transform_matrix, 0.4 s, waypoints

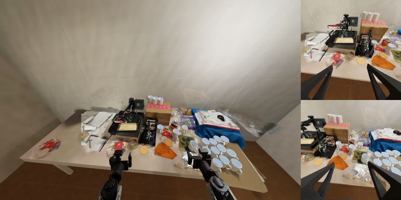R 442 -241 375, 92 0 -38, 0 -100 0, 89. L 440 258 366, 92 3 -40, 3 -100 -2, 89. Base. Head 0 33. Camera 150 59 1011, 84 0 -55, -1 -100 -2
right matrix: 0.380 -0.003 0.925 0.442 0.000 -1.000 -0.004 -0.241 0.925 0.001 -0.380 0.375; gripper: 0.089
left matrix: 0.400 0.028 0.916 0.440 -0.009 -0.999 0.035 0.258 0.917 -0.023 -0.399 0.366; gripper: 0.089
base: 0.000 0.000 0.000
head: 0.000 0.581

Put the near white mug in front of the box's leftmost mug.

right matrix: 0.380 -0.003 0.925 0.442 0.000 -1.000 -0.004 -0.241 0.925 0.001 -0.380 0.374
left matrix: 0.401 0.028 0.916 0.440 -0.009 -0.999 0.034 0.258 0.916 -0.022 -0.400 0.366
base: 0.019 -0.007 0.017
